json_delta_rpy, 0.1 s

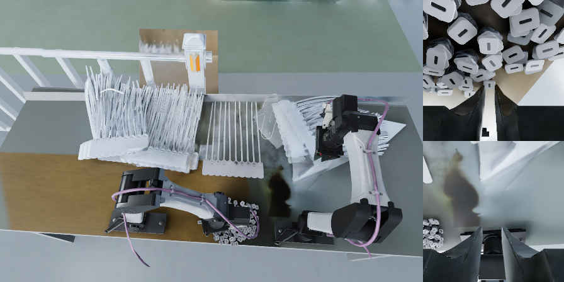R 220 -327 209, 24 -2 -97, -8 -100 0, 23. L -4 52 12, -2 1 -100, -97 -23 1, 11. Camera -173 29 969, 49 2 -87, 6 -100 1

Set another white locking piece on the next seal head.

{"left": {"position": {"x": 1.3, "y": -0.4, "z": 6.7}, "grip": 0.00}}
